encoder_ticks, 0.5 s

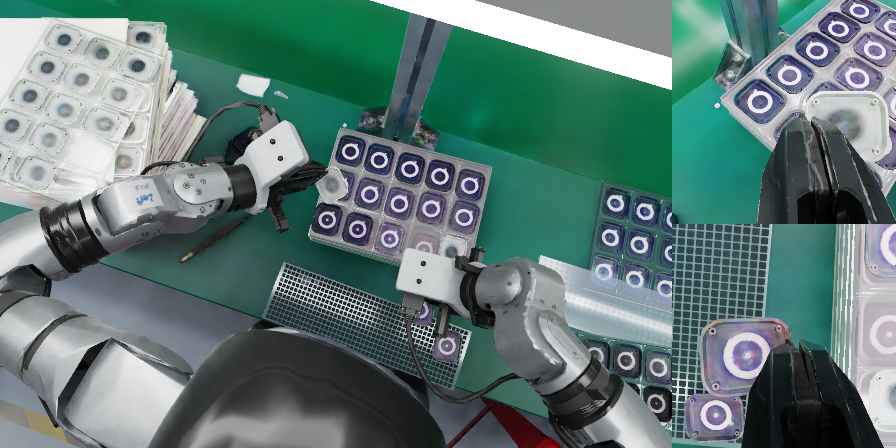R joints -45 -48 51 -26 4 50 62, 204 -58 60, -10 41 -91, 98 18 -3, 2. L joints -6 76 -12 -34 -65 29 0, 272 123 125, 64 -54 -55, -64 -77 2, 1. Camera 102 20 720, 20 9 -98, 43 -90 0
1531,1507,2628,1751,2093,2622,2757,2,1981,2914,1906,1660,1304,2381,2048,1

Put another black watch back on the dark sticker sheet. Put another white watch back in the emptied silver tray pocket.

1553,1487,2622,1718,2091,2626,2742,0,1823,2830,1787,1682,1355,2475,2046,0
